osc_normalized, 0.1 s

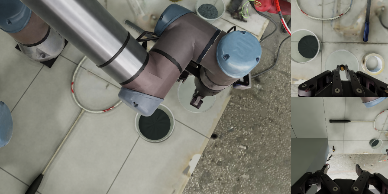R 374 -266 418, 46 1 -89, 1 100 2, 88. L 542 284 79, 0 0 -100, 0 100 0, 20. Camera 484 62 776, -10 18 -98, 87 50 0

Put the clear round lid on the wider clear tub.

[0.000, 0.000, 0.000, 0.000, 0.000, 0.000, -1.00, 0.000, 0.000, 0.000, 0.000, 0.000, 0.000, 1.00]
